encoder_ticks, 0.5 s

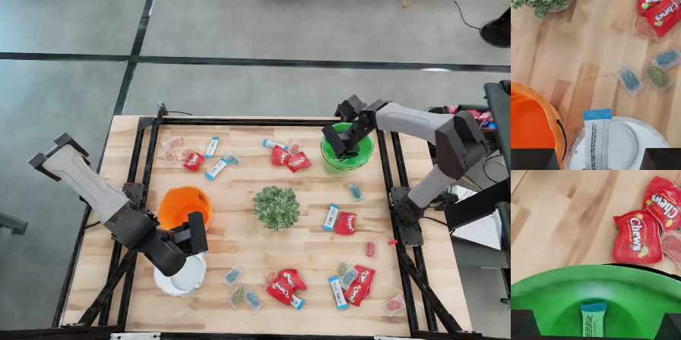R joints -55 94 57 -46 -28 -75, 205 -251 57, -20 45 -87, 91 42 1, 37. L joints -37 82 72 -65 -19 -50, -154 235 174, 10 -40 -91, -97 -24 0, 20. Camera -305 24 1045, 41 1 -91, 2 -100 -1
1427,3120,2700,1527,1726,1192,37,1624,2982,2870,1311,1829,1475,20

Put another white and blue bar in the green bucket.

1428,3106,2734,1515,1721,1199,36,1546,3048,2843,1294,1865,1341,16
